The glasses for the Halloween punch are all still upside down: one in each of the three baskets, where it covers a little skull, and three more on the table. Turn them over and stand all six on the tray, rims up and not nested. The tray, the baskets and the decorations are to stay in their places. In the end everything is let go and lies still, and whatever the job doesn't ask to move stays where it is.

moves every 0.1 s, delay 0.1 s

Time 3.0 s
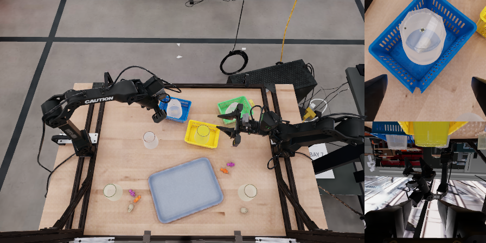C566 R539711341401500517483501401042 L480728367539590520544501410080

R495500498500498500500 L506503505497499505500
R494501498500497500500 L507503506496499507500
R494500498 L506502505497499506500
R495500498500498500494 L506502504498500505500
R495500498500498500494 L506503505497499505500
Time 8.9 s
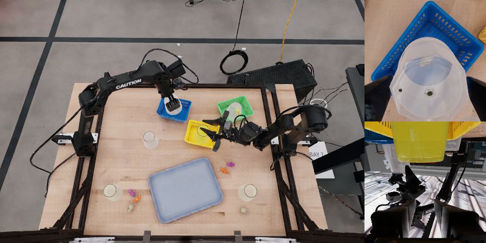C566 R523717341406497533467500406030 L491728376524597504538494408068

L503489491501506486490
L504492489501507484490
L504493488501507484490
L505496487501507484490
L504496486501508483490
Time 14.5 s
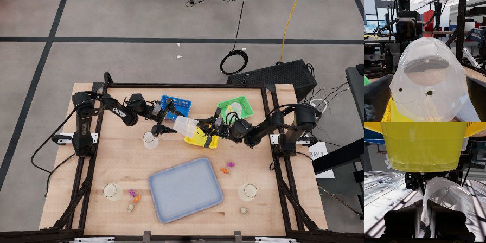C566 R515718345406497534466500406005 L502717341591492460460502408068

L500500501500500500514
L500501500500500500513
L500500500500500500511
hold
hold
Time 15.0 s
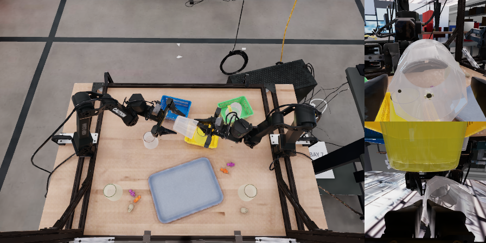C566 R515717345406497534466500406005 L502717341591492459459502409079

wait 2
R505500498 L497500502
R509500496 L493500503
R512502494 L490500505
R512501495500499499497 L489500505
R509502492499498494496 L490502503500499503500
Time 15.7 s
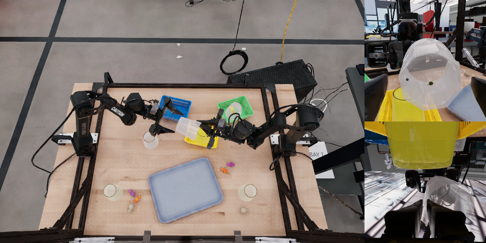C566 R518717343406497534466500406005 L499717343591492460460502409079

R505504490498497490496 L491503502501499505500
R502506487498496485497 L491505500501498509500
R500506486497495483497 L491505499502496512500
R500507486497495481497 L491507499502495515500
R500507486497495481497 L491508498502495517500
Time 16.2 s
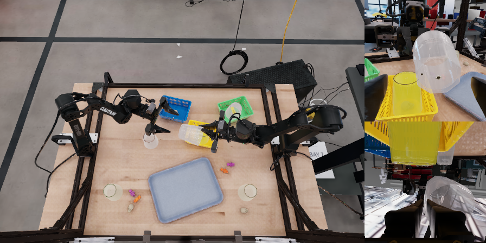C566 R520720338406519528473504404005 L494718343593506463463498407079

R500505486497496482497 L491508498502495517500
R501506485497495482497 L491508498502495517500
R501506485497495481497 L491507498502495516500
R501506486497495481497 L491507498502495516500
R501505486497495482497 L491507497502495516500
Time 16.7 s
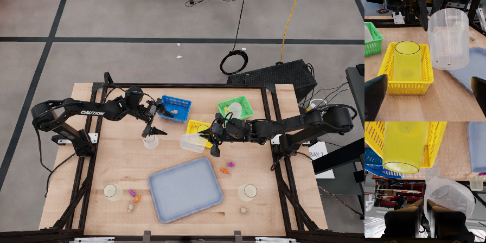C566 R520723331415550518483507402005 L490722342590534472473492404079

R501507485497495481497 L491506498502495516500
R501507485497495481497 L490507497502495516500
R501506485497495481497 L490507498502495516500
R501506485497495482497 L490508498502495517500
R501506486497495482497 L490507498502495516500
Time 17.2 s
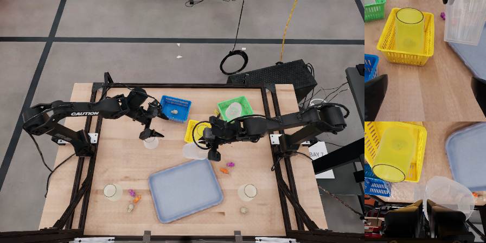C566 R521726324435575509493506400005 L485726341578559480484489402079

R501507485497495481497 L490507498502496516500
R501506486497495481497 L490506497502496516500
R502506485497495481497 L490507497502495517500
R502506485497495481497 L489508497502495517500
R502505486497495481497 L489507498502495517500
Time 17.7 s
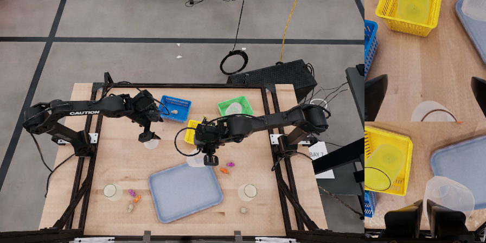C566 R521729317462592500502501400005 L479729339559580488494490401079

R502505486497495482497 L489507498502495516500
R502504492498497489497 L494504498501497510500
R501504493499498490497 L494505498501497509500
R501505491498497488497 L493505498501497511500
R501505492498497489497 L493504498501497510500
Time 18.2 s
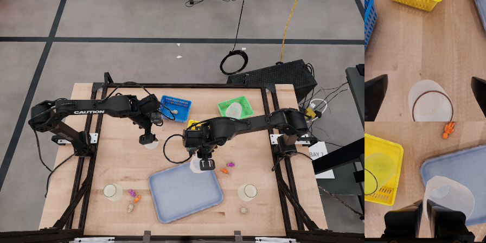C566 R522731311485599495508496400005 L475731338541591493502492400079

R501506494499498492497 L493504498501497510500
R500507495499499494497 L493505498501497511500
R501508495499498494497 L493505498501497511500
R500508498500499496497 L494504498501498509500
R499507499 L495503498501498508500
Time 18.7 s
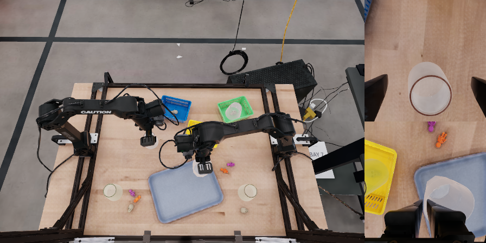C566 R522734308499600493511493401005 L472733337524597497508495400079

R500506500 L495503499501498507500
R500507500 L495502499501498506500
R501507500 L496502499501498506500
R500505500 L497502500501498505500
R501505500 L497502500501499505500
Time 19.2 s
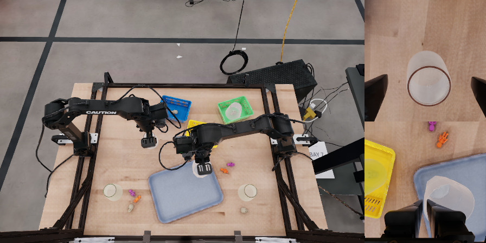C566 R522737308500600493511493401005 L469734337513599499512497401079

R500506500 L496502499500499505500
R500506500 L497501499500499505500
R501506500 L497502499500498505500
R500504500 L498501499501499503500
R500505500 L498501500501499502500
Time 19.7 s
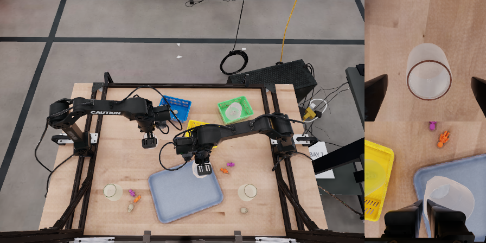C566 R522739308500600493511493401005 L468735336505600500514499401079

R500505500 L499501500500499502500
R500505500 L498502499500499503500
R500504500 L498501499
R500503500
R501502500
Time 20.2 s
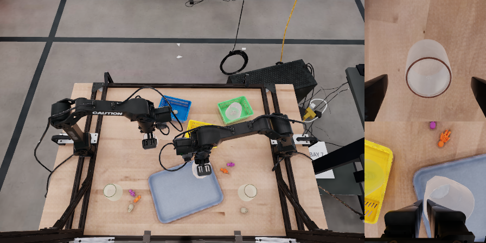C566 R522741308499600493511493401005 L467735336502600500515500401079

hold
hold
hold
R500501500500500500515 L497504500
R500500500500500500515 L495507499500500501500
R500501500500500500512 L495510499
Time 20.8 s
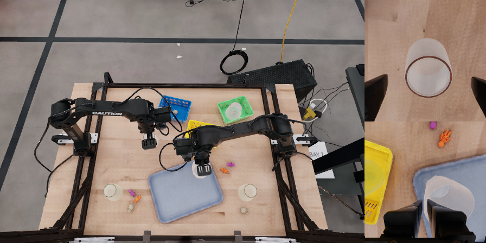C566 R522741308500600493511493401011 L466736336501600500515500401079

L496511500
R500497500 L498512500
R500495500500500501500 L499512500
R500492500500500502500 L501512500
R500491501500501503500 L501513500
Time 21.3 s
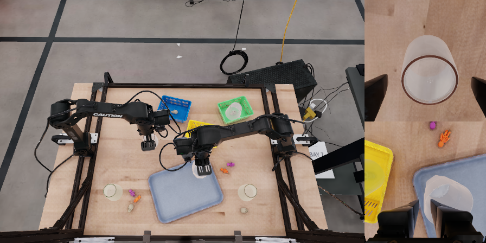C566 R522740308499600493511493401018 L465742336501600500515500401079

R500490500500501503500 L500512500
R501491500 L500511500
R500491500500500502500 L501506500500500500460
R499490500500500503500 L500503500500500500460
R498490500501501505500 L500500500500500500460
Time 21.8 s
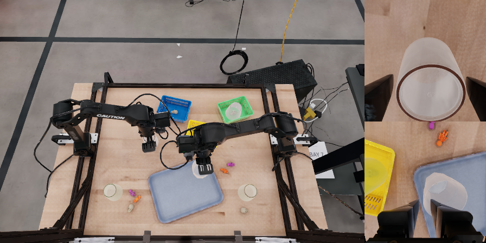C566 R522735308495600492511493401018 L465746336501600500515500401065

R498490500501501505500 L500500500500500500460
R496492499500501507500 L500500500500500500460
R495492499500502509500 L500500500500500500460
R493493498501502511500 L500496500500500498490
R492493497501502512500 L498491500500501497490
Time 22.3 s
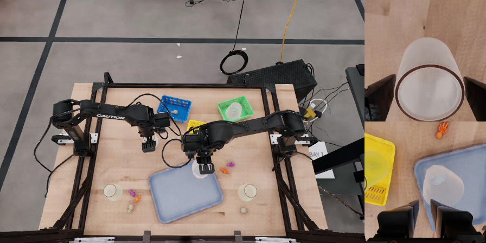C566 R520731308482598494509495401018 L465746336501600500515500401062

R491495498501502513500 L497487500500501496490
R491496498501502513500 L498486500500501496490
R491496498501502513500 L498486500500501495490
R490495497500502514500 L498486501499501495490
R491495498500502514505 L498486498499502493490
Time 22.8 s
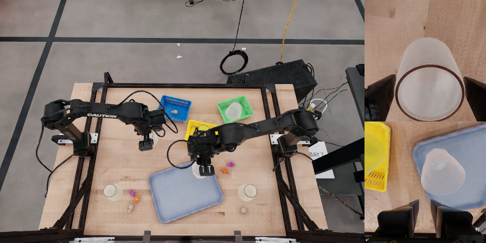C566 R516728307461592496507499400018 L464740336509600501514500401062

R491495498501502513505 L499487494499502491490
R491495498501503513505 L501488491500502488490
R491495498501503513500 L502490490499502487490
R491495498500502513500 L503491488499503486490
R491496498501502513500 L504492487499503485490
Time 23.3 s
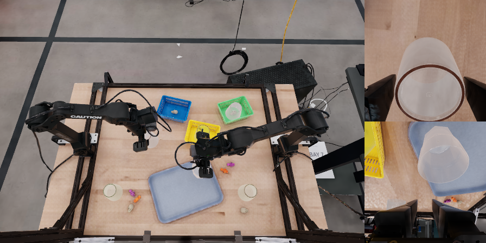C566 R511726305440580499503501400024 L464734332526596499510496401062

R491495498501502513500 L503492486500503485490
R492495498501502513500 L503492487499503485490
R491495498500502513500 L503492487499503485490
R491496497500502513500 L503492487499503485490
R491495498501503513500 L503493486499503485490
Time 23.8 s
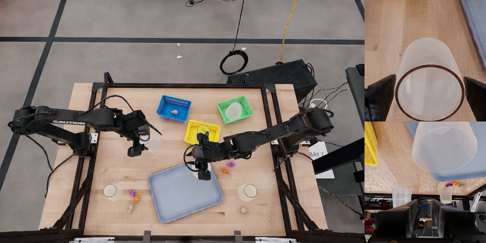C566 R507724304424565502499503400024 L466731326550586496503493400062

R492495498501503513500 L503493487499503486490
R492494498501502513500 L503492487499503486490
R492495498501502513500 L503492486499503485490
R492496498501502512500 L503493486499503485490
R491495498501502512500 L503492487499503485490
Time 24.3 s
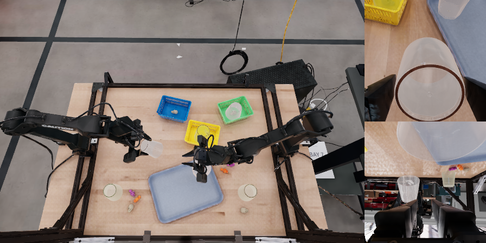C566 R503721303411546506494503400024 L467728319570571491496492400062

R491495498500502512500 L503491488499502485490
R492495498500502512500 L502492487499502485490
R492495497501502513500 L502492487499502485490
R492496498501502512500 L503492486499503485490
R492495498501502512505 L503492487499503486490
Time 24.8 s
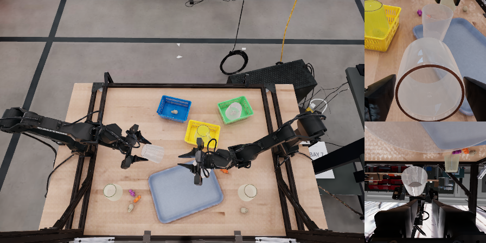C566 R498718302404526510491502400024 L469724312585551487489492401062

R492495499501502512505 L502492488499503486490
R495497499501501507500 L501495493499502491490
R496498499500501507500 L501496493499501492490
R495497499500502508500 L502494491499501490490
R495497499500502508500 L501495491500502491490
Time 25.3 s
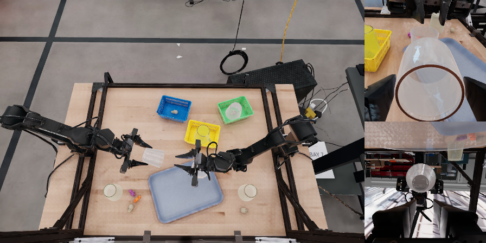C566 R495717301401510512488501401028 L470721307593533482484494402062

R495496499501501507500 L501495493500501491490
R495497499501501507500 L501495493499501491490
R495497499501501507500 L501496492499502492490
R497497499500501505500 L501497495500501494490
R497498499500501504500 L501498495500501495490
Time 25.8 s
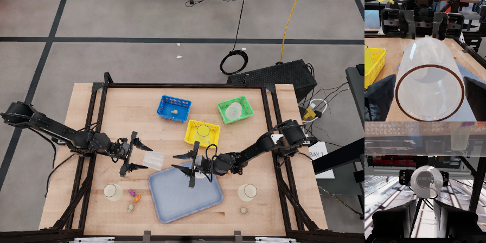C566 R493715301401497515485501401028 L471719304596519480481495402062

R497498499500501505500 L501498495500501494490
R497498499500501505500 L501497495500501494490
R497498499500500504500 L500497495500501494490
R497498500501501504500 L500497495500501495490
R498499500 L500498497500501497490
